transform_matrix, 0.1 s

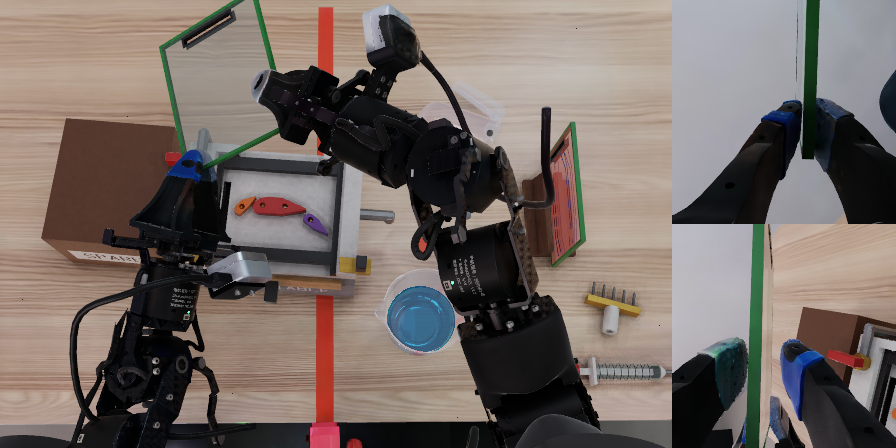R 355 46 294, 55 75 -37, 14 -52 -85, 17. L 307 111 249, 93 -22 29, 14 -51 -85, 5. Camera 44 -13 896, 29 0 -96, -1 -100 0
right matrix: 0.821 0.139 0.553 0.355 -0.417 -0.515 0.749 0.046 0.389 -0.846 -0.365 0.294; gripper: 0.017
left matrix: -0.335 0.145 0.931 0.307 -0.830 -0.513 -0.219 0.111 0.446 -0.846 0.292 0.249; gripper: 0.005

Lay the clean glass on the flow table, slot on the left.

right matrix: 0.822 0.140 0.552 0.355 -0.416 -0.515 0.750 0.047 0.390 -0.846 -0.365 0.295; gripper: 0.000
left matrix: -0.334 0.146 0.931 0.307 -0.831 -0.512 -0.218 0.111 0.445 -0.846 0.293 0.249; gripper: 0.000
